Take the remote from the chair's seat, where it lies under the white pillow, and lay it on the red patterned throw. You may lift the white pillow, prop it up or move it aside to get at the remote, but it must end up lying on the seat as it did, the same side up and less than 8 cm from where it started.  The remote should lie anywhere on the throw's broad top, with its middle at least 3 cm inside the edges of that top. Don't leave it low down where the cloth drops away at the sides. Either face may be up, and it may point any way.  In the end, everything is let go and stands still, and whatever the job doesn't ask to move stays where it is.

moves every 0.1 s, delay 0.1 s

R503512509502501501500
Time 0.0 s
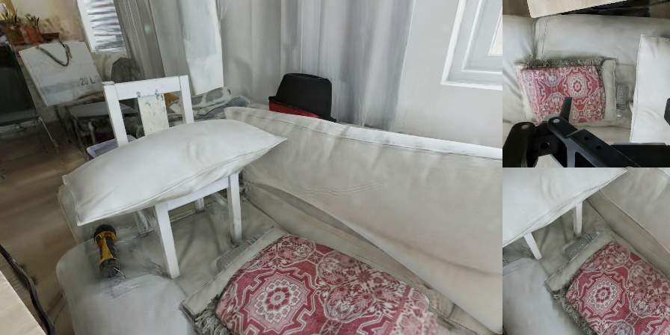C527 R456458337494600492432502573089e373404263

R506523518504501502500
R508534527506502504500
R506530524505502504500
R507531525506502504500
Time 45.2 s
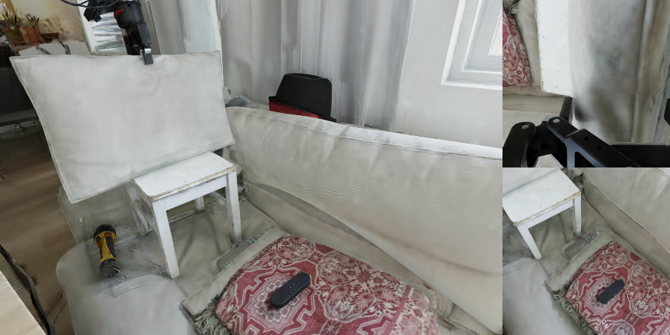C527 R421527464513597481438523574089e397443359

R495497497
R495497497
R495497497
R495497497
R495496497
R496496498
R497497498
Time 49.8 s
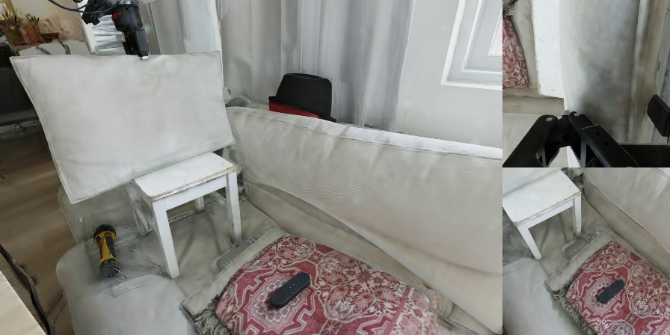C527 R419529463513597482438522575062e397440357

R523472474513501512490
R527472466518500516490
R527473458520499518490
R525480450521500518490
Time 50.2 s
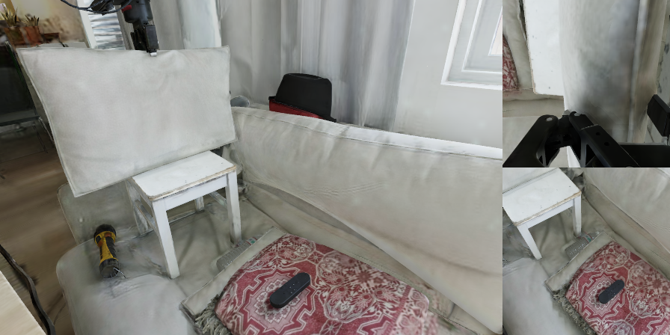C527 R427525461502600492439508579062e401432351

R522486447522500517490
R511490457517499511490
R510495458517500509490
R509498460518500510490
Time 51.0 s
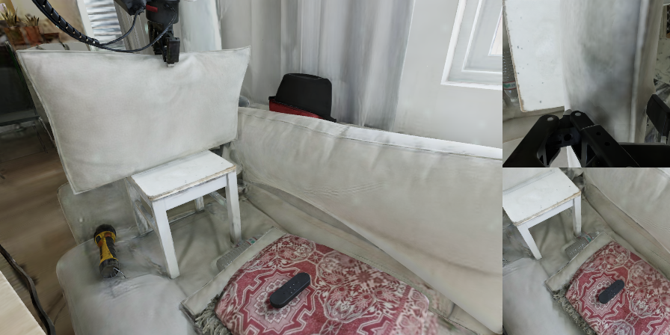C527 R441526442474594523447466578061e411414330

R516509466517501506490
R516511466518502506490
R513510470516501505490
R515516468516501505490
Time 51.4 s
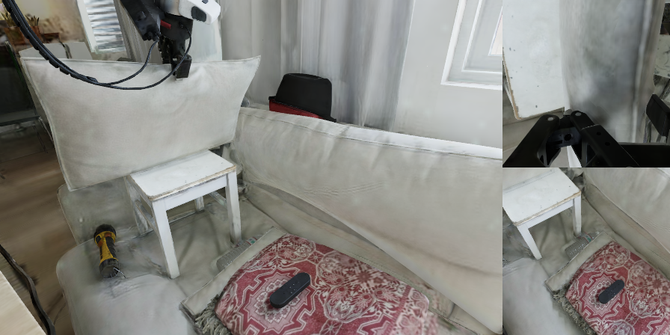C527 R447531435464585538454449572060e415413326

R515520468517501506490
R511517474514501504490
R510523475514500506490
R509529476515500507490
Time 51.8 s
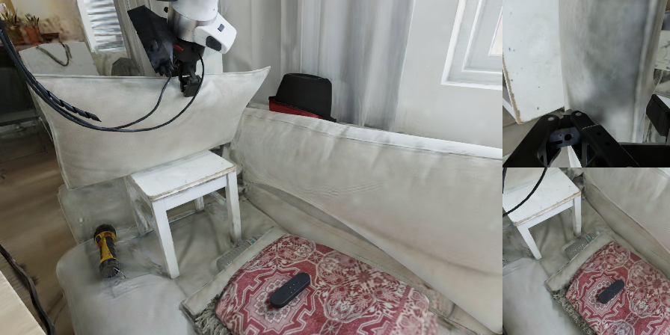C527 R453537426459574553462433564060e421414323

R506524481513499505490
R506531480514499506490
R506535480515499507490
R502530484511499505490
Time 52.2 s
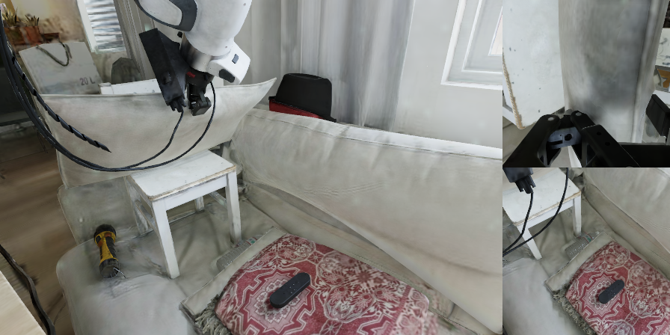C527 R456543422454564562468423555060e427417323

R503536484513499507490
R503541485514499507490
R501535490511499505490
R502541491512499506490
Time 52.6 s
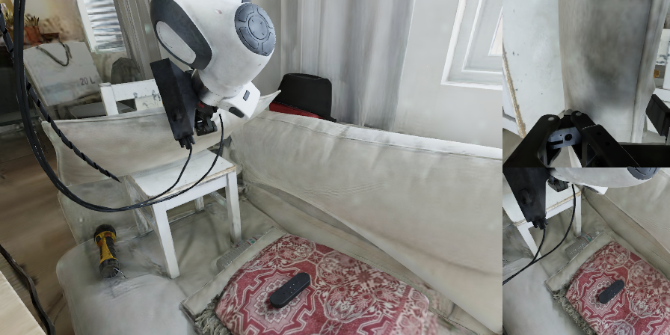C527 R458552416448548571477413543060e437425324

R501546491513499506490
R500552492515499507490
R500557491517499508490
R500559492517500508490
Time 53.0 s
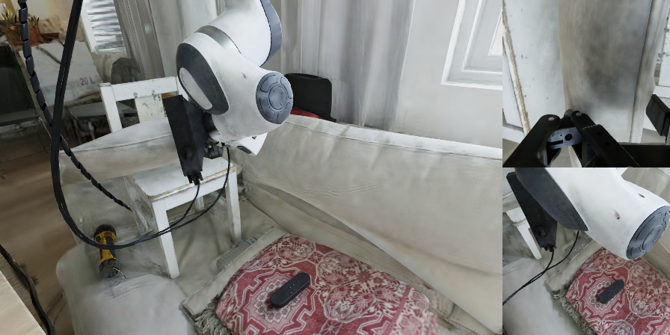C527 R460562413445533577486406530060e448437324

R499559494515500508490
R498547498510500505490
R497543501508500504490
R496539503507500503490
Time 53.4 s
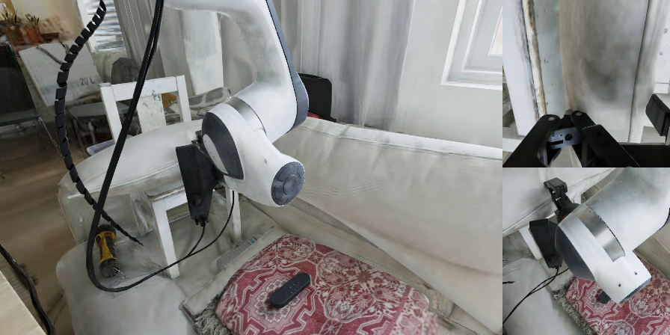C527 R461572411443517581495402517060e458453324

R495537503506499502490
R495531502503499501490
R495529500503499500490
R495527499502499500490
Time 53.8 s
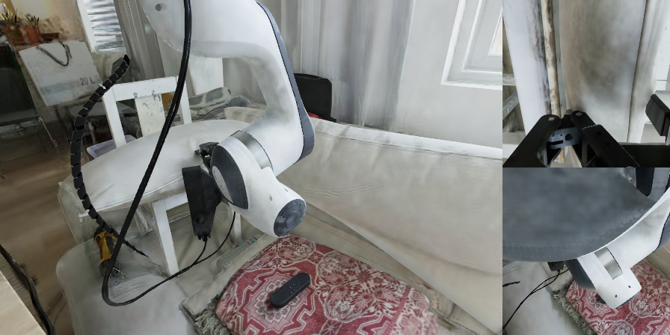C527 R461579412443508582500400510060e462464324

R495526498
R494525497501499499490
R494525496501499499490
R493525496
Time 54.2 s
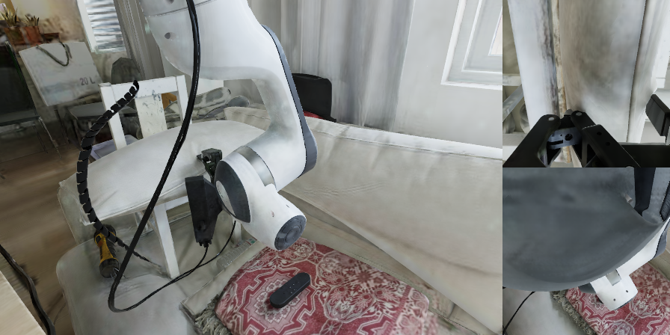C527 R461582412444504583502400506059e463470323

R493526496500498499490
R493524496
R493521496499498498490
R493519496498498497490
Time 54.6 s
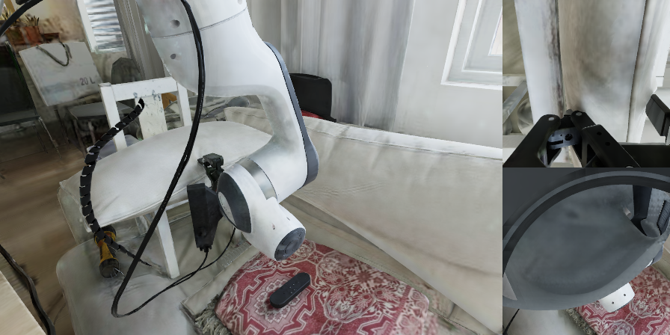C527 R461584412444500583504400503059e464474323

R493517496497498497490
R492516495497498497490
R492516495497498497490
R492516495497498497490
R492516495497498497490
R492516495497498497490
R492516495497498497490
R492515495497498497490
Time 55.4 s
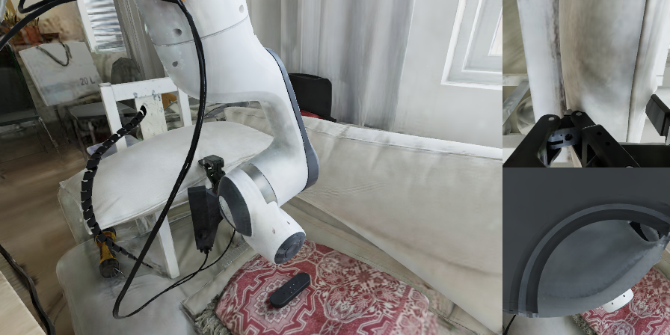C527 R461585412444499583505400502059e464476323

R493514496497498497490
R494513497497498496490
R496512498497498496490
R496511498497498496490
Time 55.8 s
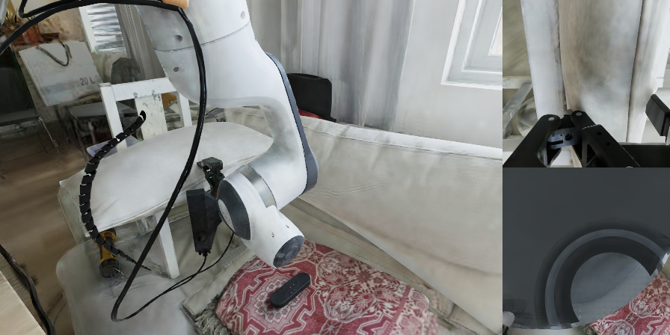C527 R460586412444499583505400502059e465477322

R496511498497498496490
R496511498497499496490
R496511499497499496490
R496511499497499496490
R496511499497499496490
R496511499497499496490
R496511499497499496490
R496510498497499497490
R497509498497499497490
R497509498497499497490
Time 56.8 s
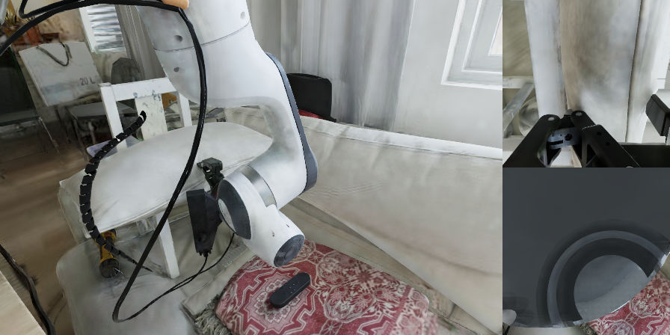C527 R460587412443500582504400502060e465477322

R497509498497499497490
R497508498497499497490
R497508498497499498490
R497508498497499498490
R497508498497499498490
R497508498497499498490
R497507498497499498490
R497507498497499498490
R497507499498499498490
R497507499498499498490
R497507499498499498490
R497507499498499498490
R497506499498499498490
R497506499498499498490
R497506499498499498490
R497506499498499498490
R497506499498499498528
R497506499498499498528
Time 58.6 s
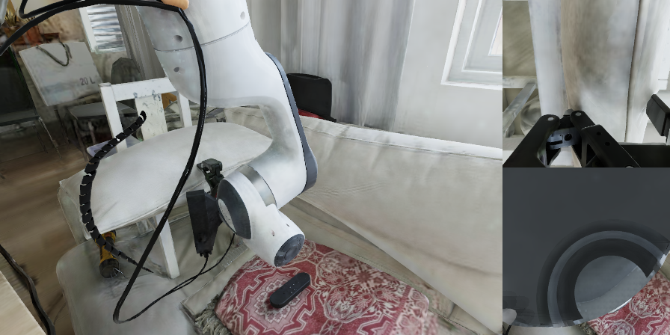C527 R460587412443501582503400503060e465477322

R497506499498499498528
R496504499498499500521
R495499498500499501512
R496495498
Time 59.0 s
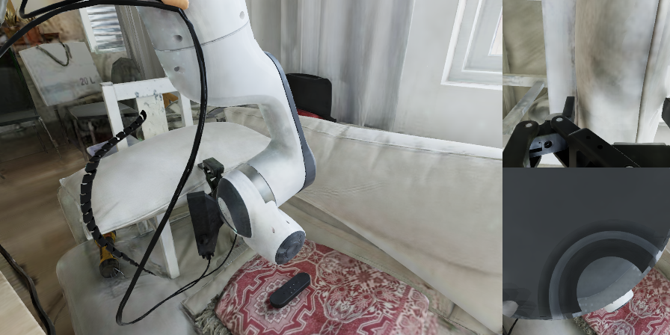C527 R460590412443505582499400506087e464477323

R498493498502500503500
R498493498501500503500
R498493498501500503500
R498493498501500503500
R498493498501500503500
R498493498501500503500
R498493498501500503500
R508494486501500503500
R518494475501500503500
R518495476
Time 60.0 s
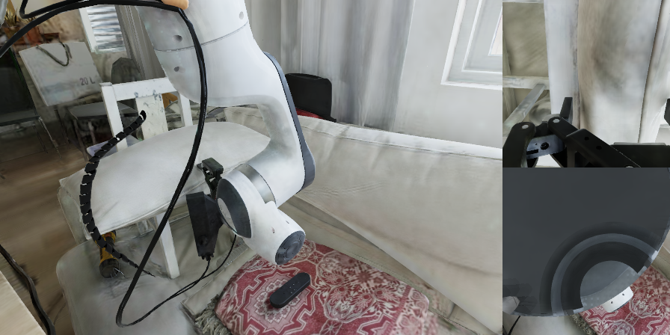C527 R460591410442506581499400506088e464477322

R525492472502501502500
R531488471503502503500
R527487479503502503500
R528478481501501501500
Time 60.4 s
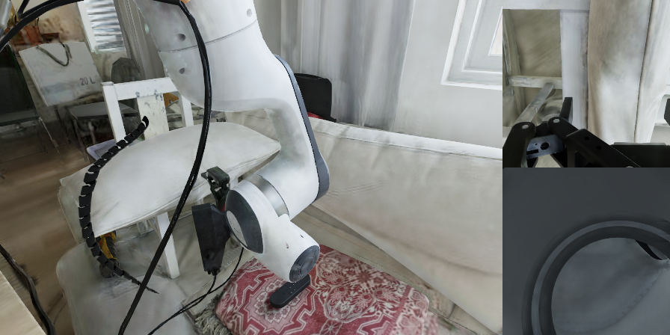C527 R465592401442507581499400508088e466477320

R526471483498499499500
R523454487493497496500
R521438490489496493500
R516427492485495491500
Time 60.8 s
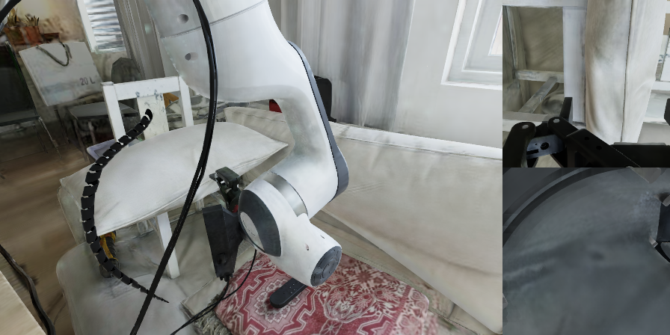C527 R471589395441511580495401510088e466472317

R511423492482495489500
R503440495485497492500
R498459496490499496500
R494479495495501499500
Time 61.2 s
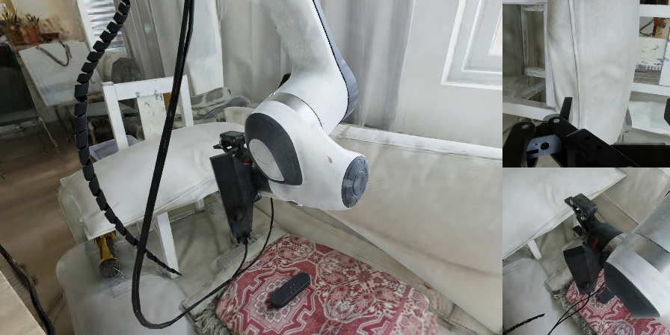C527 R476571395438528573483404522088e461452319

R495493494497502501500
R498498494498503502500
R501496497499502502500
R503494500
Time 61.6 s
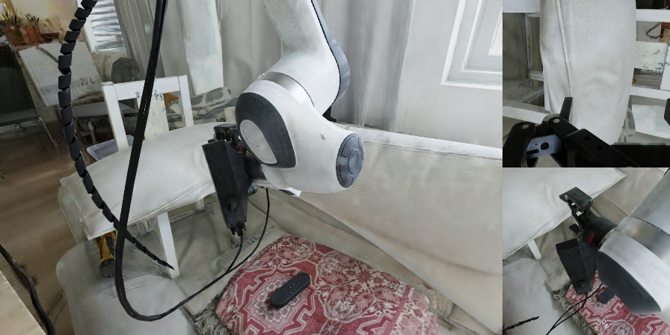C527 R474569393438531572483405526088e458447319

R504493501
R504492501
R504492501
R504492501
R504493501
R504493501
R504493501
R504493501
R504493501
R503493502
R502494502
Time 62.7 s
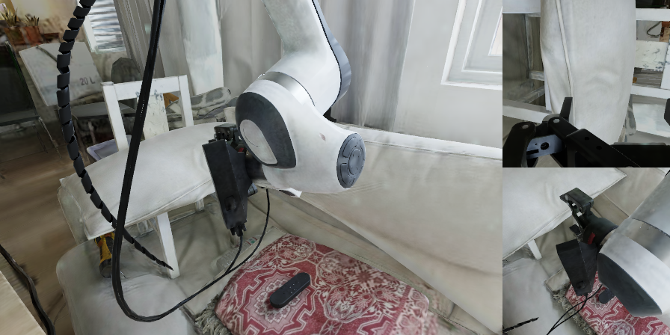C527 R475569393438531573483405526088e458446319

R500496502
R499498501
R498500500
R498501499
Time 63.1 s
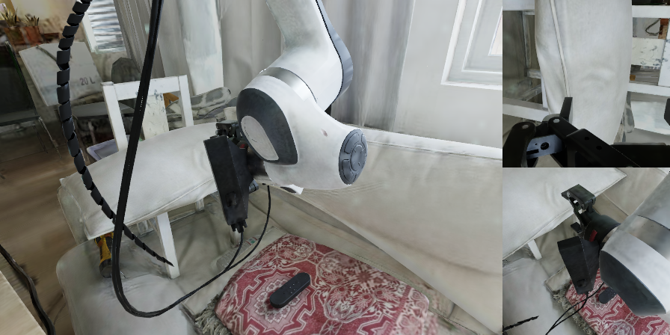C527 R475567393439530573484405526088e458446318

hold
hold
hold
hold
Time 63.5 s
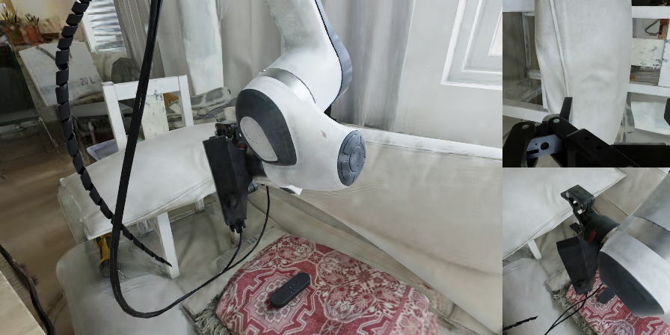C527 R475567393439530573484405526088e458446318

done
